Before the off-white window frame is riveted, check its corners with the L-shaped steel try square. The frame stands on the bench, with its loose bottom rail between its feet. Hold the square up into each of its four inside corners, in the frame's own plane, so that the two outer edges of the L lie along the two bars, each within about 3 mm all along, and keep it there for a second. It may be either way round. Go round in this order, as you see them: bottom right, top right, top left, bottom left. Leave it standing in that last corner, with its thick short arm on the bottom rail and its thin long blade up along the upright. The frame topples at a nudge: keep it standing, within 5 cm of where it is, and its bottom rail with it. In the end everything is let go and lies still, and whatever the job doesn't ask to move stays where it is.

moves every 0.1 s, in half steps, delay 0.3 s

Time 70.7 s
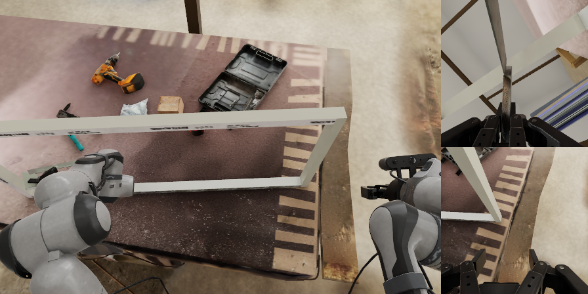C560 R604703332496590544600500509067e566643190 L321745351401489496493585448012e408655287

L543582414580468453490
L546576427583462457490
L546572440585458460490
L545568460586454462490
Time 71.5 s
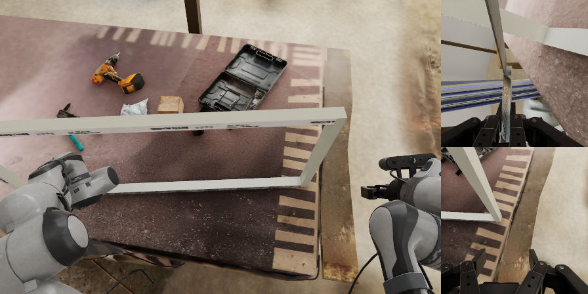C560 R604703332496590544600500509067e566643190 L322765333412541478535590527012e404645274

L524554576584442472490
L519556596579444473490
L513560609573446473490
L513564611564452475490
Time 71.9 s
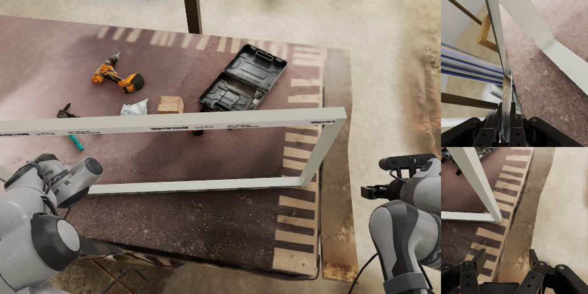C560 R604703332496590544600500509067e566643190 L323770336427565478531559575012e401644271

L514564613557456478490
L517562603549464479490
L517558593540468481490
L519552577533476484490
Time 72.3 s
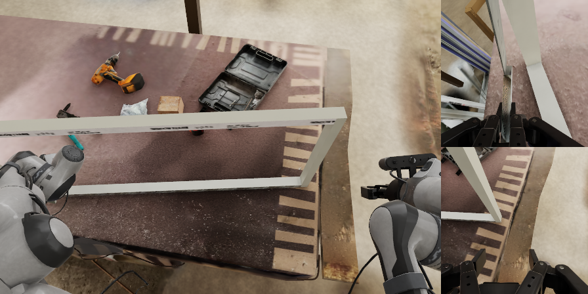C560 R604703332496590544600500509067e566643190 L321773350439578488513525596012e396648272

L521546563527480484490
L526540544518486488490
L528536528511492490490
L532534519508494492490
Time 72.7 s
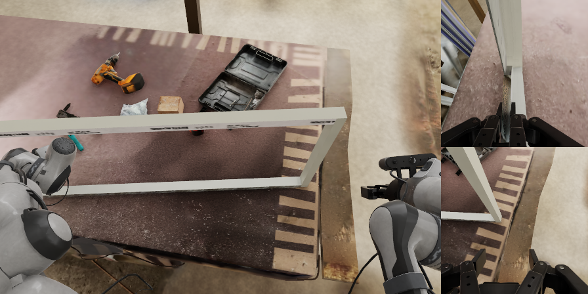C560 R604703332496590544600500509067e566643190 L319776362445583495500506600012e392654276

L534532513506496491490
L535532509506496491490
L535530509504498493490
L530528506504498493490
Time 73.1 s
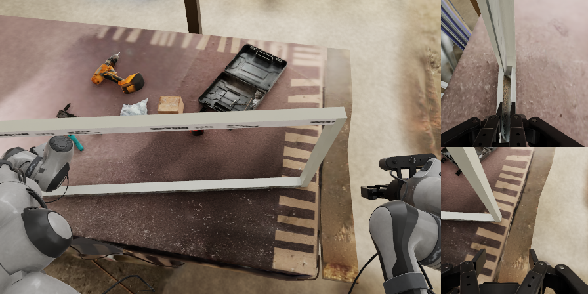C560 R604703332496590544600500509067e566643190 L318777365446584497497502600012e390656277

L522520502
L511510497
L503500495
L500496494
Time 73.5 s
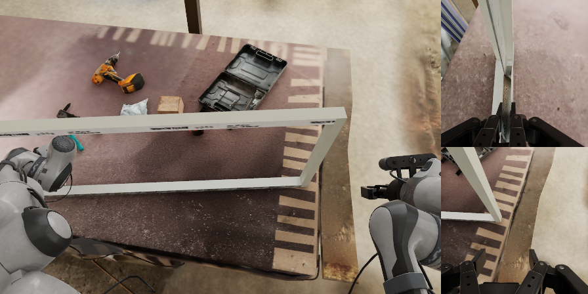C560 R604703332496590544600500509067e566643190 L321780367449586498496500600012e390657277

L501494494
L503494495
L505494497
L503494497
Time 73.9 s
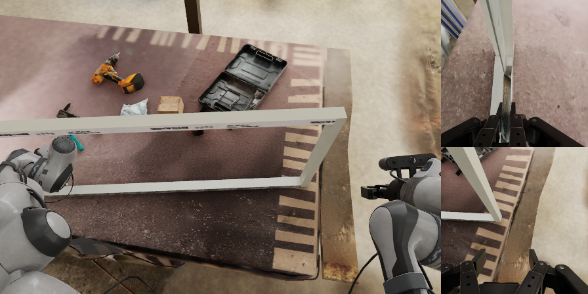C560 R604703332496590544600500509067e566643190 L322782367450587498495499600012e389658278

L503494495
L501494494
L501494496
L499496498
hold
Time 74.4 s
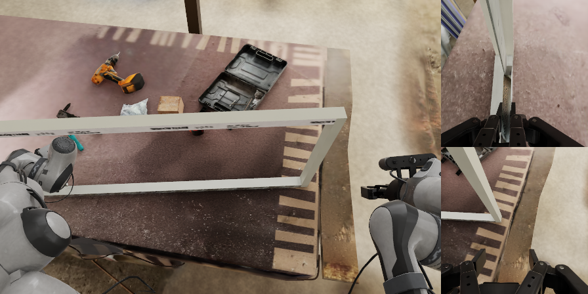C560 R604703332496590544600500509067e566643190 L322782367450587498495499600012e389658277

hold
hold
hold
L493504494
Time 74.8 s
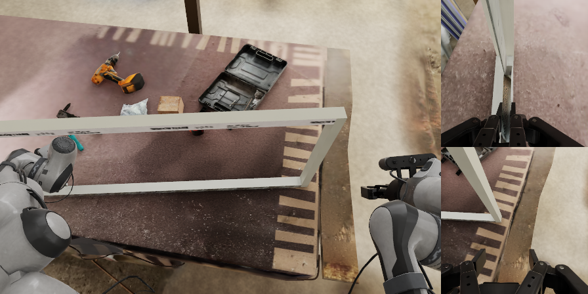C560 R604703332496590544600500509067e566643190 L322781367450587498495499600012e389657277

L488508491
L480514489
L476518488
L473520493
L472524497
L472526503
L473528508
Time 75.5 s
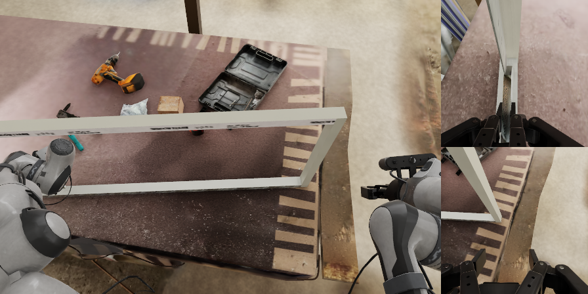C560 R604703332496590544600500509067e566643190 L320782364450586497494500600012e389657277

L476528512
L476528514
L477524519
L476522521
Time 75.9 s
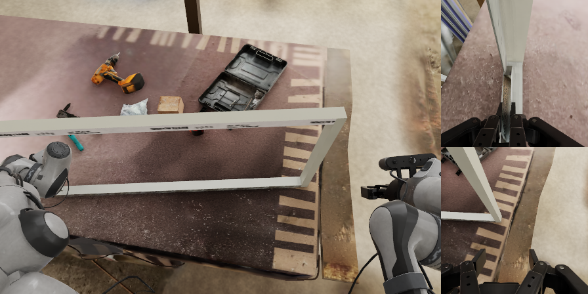C560 R604703332496590544600500509067e566643190 L318783362450587497493500600012e388658277

L478520521
L478518521
L480518522
L480516522
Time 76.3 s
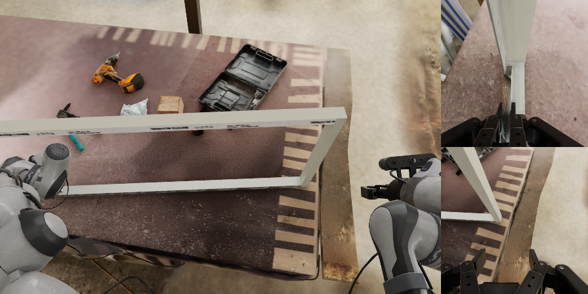C560 R604703332496590544600500509067e566643190 L317785361450587497493500600012e388659277

L482514522
L482514520
L482514520
L485514519
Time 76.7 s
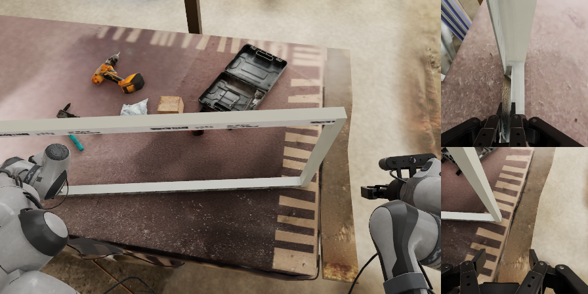C560 R604703332496590544600500509067e566643190 L316786362451587497493500600012e387659277

L488510514
L494508509
L495504503
L496504501
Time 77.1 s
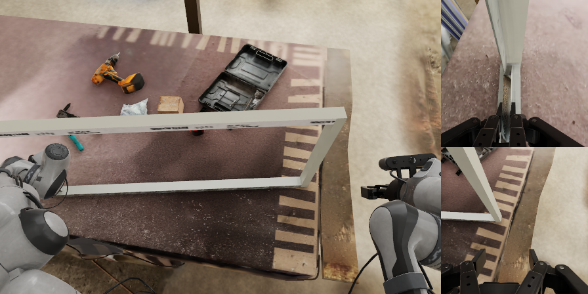C560 R604703332496590544600500509067e566643190 L315787363450587498495500600012e386661278

L496504501
L496504501
L496504501
L496504501
L496504501
L496504499
L496504499
L496504499
L496504499
L496504499
L496504499
L496504499500500498539
L496504499500500498539
L496504499500500498537
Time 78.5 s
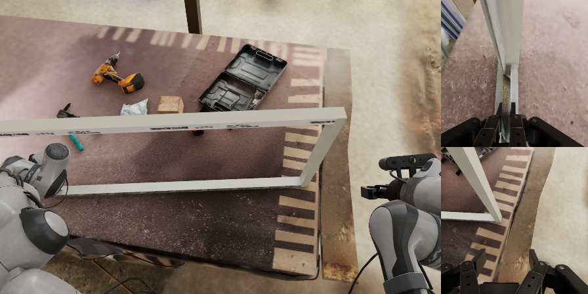C560 R604703332496590544600500509067e566643190 L314787364450586498495500600012e386662278

L502502499500500498526
L509498498500500500517
L511494499500500500507
L511492499
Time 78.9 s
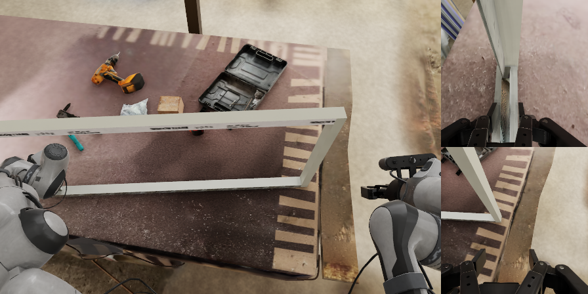C560 R604703332496590544600500509067e566643190 L313788364450587498496500600034e385663278

L511492499
L509492496
L507492496
L506492493
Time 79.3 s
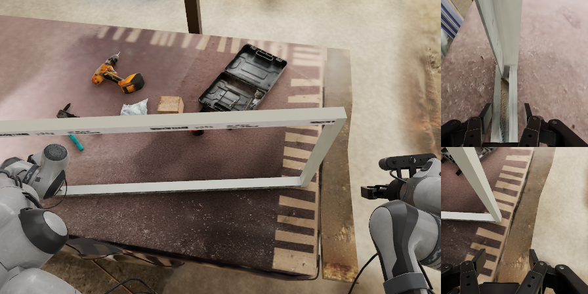C560 R604703332496590544600500509067e566643190 L313789364450587499496499600051e385663278

L504494491
L504496491
L509490490
L512484493
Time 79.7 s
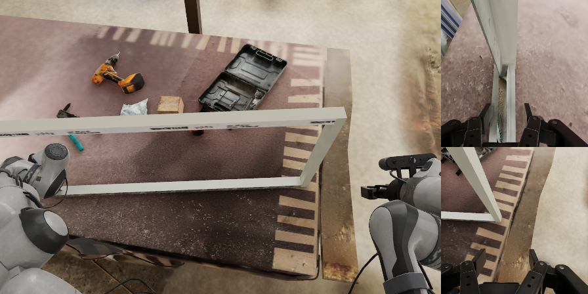C560 R604703332496590544600500509067e566643190 L313788365450587499497499600051e385663278

L520470495
L528456497
L538442495
L545432495
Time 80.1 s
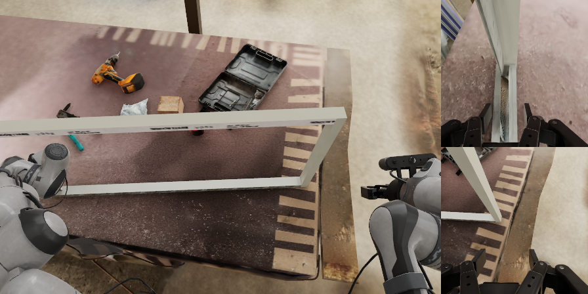C560 R604703332496590544600500509067e566643190 L314787365450587499497499600051e386661278

L546430491
L544432489
L536448489
L528462487
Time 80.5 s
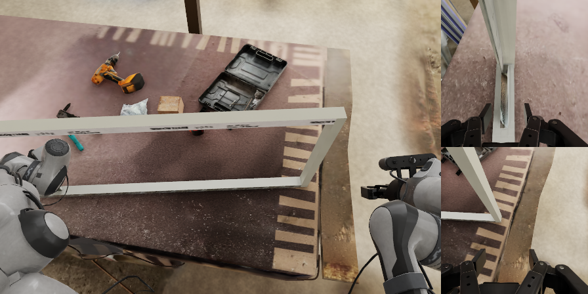C560 R604703332496590544600500509067e566643190 L319779366450586500497498600051e390656276

L518482488
L511496490495498497500
L506502491495500497500
L503504495
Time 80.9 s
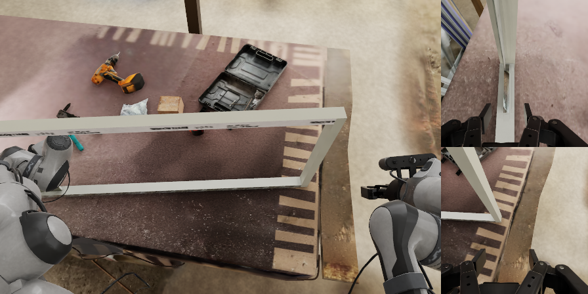C560 R604703332496590544600500509067e566643190 L323770366449586500496498600051e394650273

L503504497
hold
hold
hold
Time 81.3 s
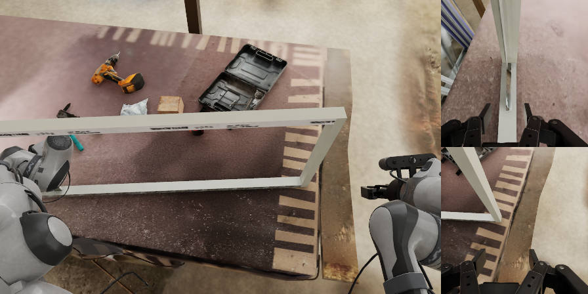C560 R604703332496590544600500509067e566643190 L324769365449586499496498600051e395649273

hold
L499498504
L499498506
L497498505
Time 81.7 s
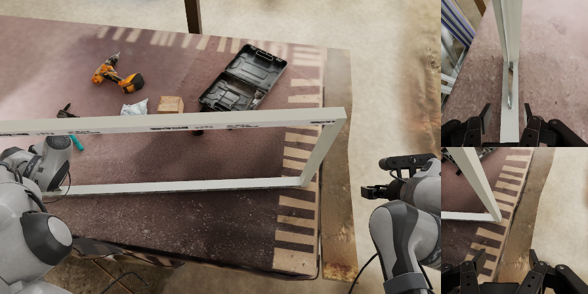C560 R604703332496590544600500509067e566643190 L324770364450587498496500600051e395649273

L497498505
L497500503
hold
hold
hold
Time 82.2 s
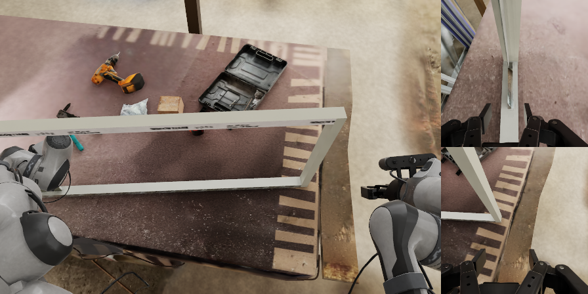C560 R604703332496590544600500509067e566643190 L325770364450587498496500600051e395649273

hold
hold
hold
hold
